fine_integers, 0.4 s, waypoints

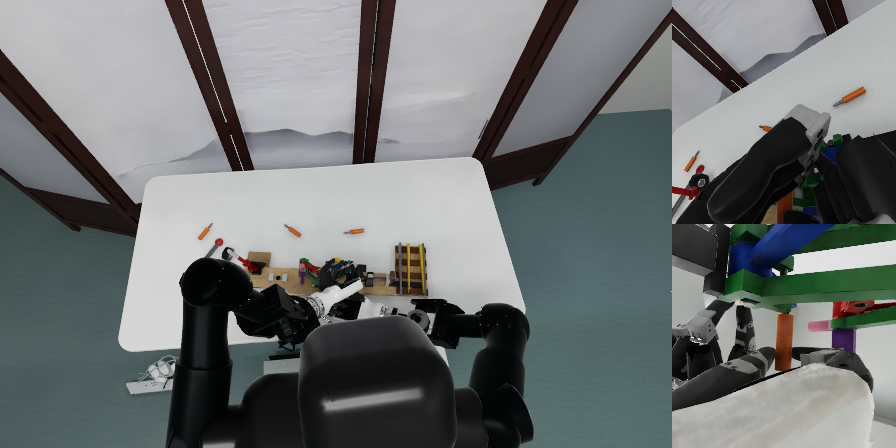R 356 14 137, 57 53 63, 14 70 -70, 12, tips -18 144 183, -14 176 188, -25 143 149, -46 148 144, -68 151 138. L 395 -14 174, 89 16 -42, -9 -85 -52, 15, tips 45 123 189, 45 179 195, 49 130 149, 69 135 140, 89 138 130. Camera -7 12 1143, 47 -3 -88, -7 -100 0
35598,1375,13708,-7219,5192,-3698,1192,-1782,14374,18349,-1376,17577,18838,-2503,14270,14938,-4636,14761,14362,-6770,15080,13823,39523,-1357,17384,-22940,5053,-13755,1462,4457,12255,18876,4545,17894,19455,4940,13036,14855,6941,13454,14033,8942,13796,12951

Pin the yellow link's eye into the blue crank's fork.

35930,1372,13703,-7229,5082,-3755,0,-1784,14339,18368,-1377,17573,18838,-2499,14271,14929,-4636,14761,14362,-6770,15080,13823,39486,-1347,17368,-23011,5116,-13849,0,4454,12227,18881,4549,17850,19456,4940,13036,14854,6940,13454,14033,8942,13796,12951
